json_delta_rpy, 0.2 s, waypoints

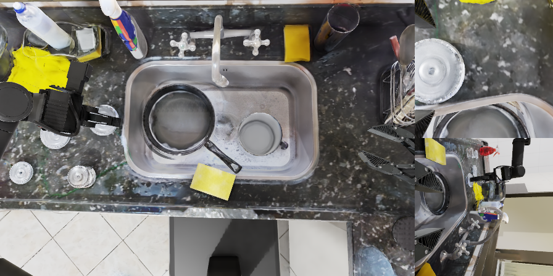R 370 -327 365, 41 91 -12, 91 -41 0, 54. L 454 364 186, 10 -1 -100, -20 -98 0, 108. Camera 291 -3 1017, 13 6 -99, 0 -100 -6

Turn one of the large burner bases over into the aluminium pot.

{"right": {"rotation": {"roll": 0.2, "pitch": 0.0, "yaw": 0.0}, "grip": 0.51}, "left": {"position": {"x": 0.1, "y": -0.8, "z": -6.7}, "rotation": {"roll": -0.1, "pitch": 0.0, "yaw": -0.1}}}
